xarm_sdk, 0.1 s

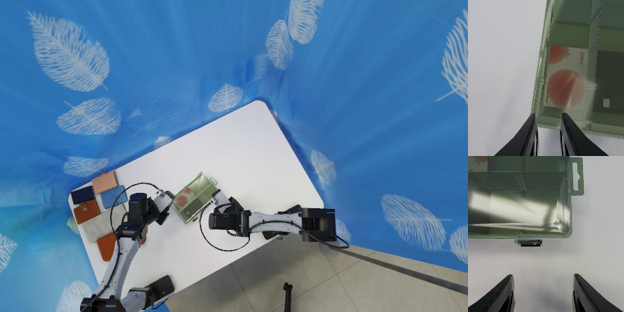R 178 -118 64, 50 12 -86, 25 -97 1, 49. L 289 79 89, 22 -51 -83, -92 -39 -1, 21. Camera 106 -144 1192, 20 -9 -97, -46 -89 -1
right.set_servo_cartesian([177.8, -118.4, 63.8, 179.2, -31.0, 14.7])
right.set_gripper_position(423)
left.set_servo_cartesian([288.5, 78.5, 89.1, -179.6, -33.9, -67.2])
left.set_gripper_position(181)

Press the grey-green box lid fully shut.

right.set_servo_cartesian([177.9, -118.6, 63.8, 179.1, -31.0, 14.7])
right.set_gripper_position(430)
left.set_servo_cartesian([290.1, 72.6, 86.6, -180.6, -33.7, -65.8])
left.set_gripper_position(109)
